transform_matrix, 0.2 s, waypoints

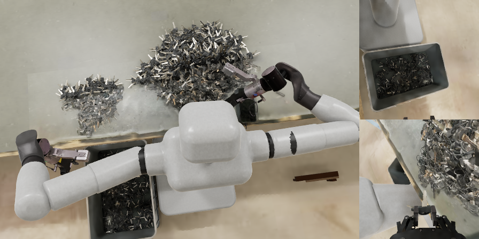R 202 -123 126, -16 68 -71, 65 -47 -60, 22. L 24 540 62, -32 -21 -93, -94 17 28, 41. Camera -52 95 1350, 18 -3 -98, -12 -99 0
right matrix: 0.744 0.650 -0.158 0.202 0.558 -0.472 0.683 -0.123 0.369 -0.596 -0.713 0.126; gripper: 0.022
left matrix: -0.101 -0.943 -0.318 0.024 -0.963 0.173 -0.207 0.540 0.250 0.285 -0.925 0.062; gripper: 0.041

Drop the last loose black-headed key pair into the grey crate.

right matrix: 0.711 0.682 -0.173 0.201 0.567 -0.409 0.715 -0.092 0.417 -0.606 -0.677 0.125; gripper: 0.012
left matrix: -0.100 -0.943 -0.317 0.024 -0.963 0.172 -0.206 0.540 0.249 0.285 -0.926 0.062
